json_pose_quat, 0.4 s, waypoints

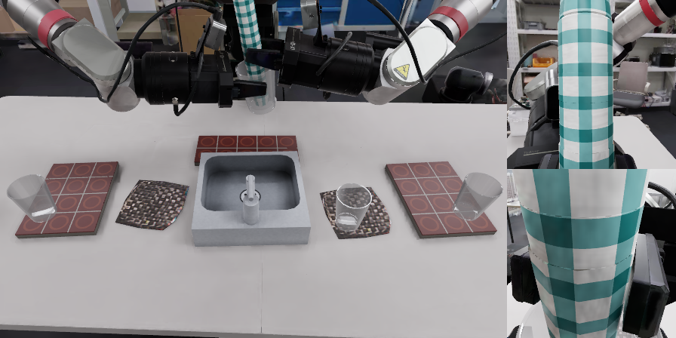R 260 26 292, -18 98 -9, 98 19 3, 66. L 257 23 345, -10 -98 15, -99 11 2, 32. Camera 811 32 600, -72 -1 -69, -2 100 0
{"right": {"position": [0.260, 0.026, 0.292], "rotation": [0.513, -0.464, -0.575, -0.438], "gripper": 0.066}, "left": {"position": [0.257, 0.023, 0.345], "rotation": [0.569, 0.443, -0.479, 0.501], "gripper": 0.032}}

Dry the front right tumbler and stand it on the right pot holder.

{"right": {"position": [0.259, 0.027, 0.292], "rotation": [0.495, -0.496, -0.547, -0.457], "gripper": 0.025}, "left": {"position": [0.258, 0.022, 0.344], "rotation": [0.532, 0.465, -0.462, 0.537], "gripper": 0.000}}
